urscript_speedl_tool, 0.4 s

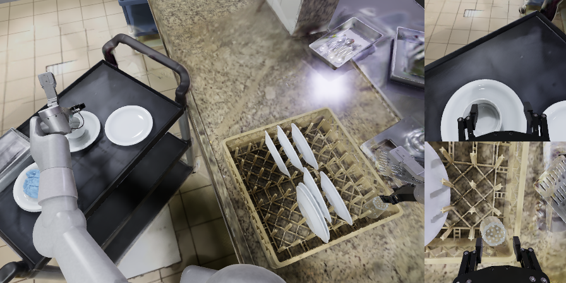R 584 853 280, -1 95 31, 88 -13 45, 46. L -547 852 617, -31 68 67, 91 -1 42, 69. Camera 1041, 0 87 49, 100 0 0

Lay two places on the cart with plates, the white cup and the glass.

speedl(in_tool([-0.011, -0.003, 0.027, -0.01, 0.00, 0.01]), a=5) # right
rq_move(53) # right
speedl(in_tool([0.000, 0.000, 0.000, 0.00, 0.00, 0.00]), a=5) # left
rq_move(1) # left
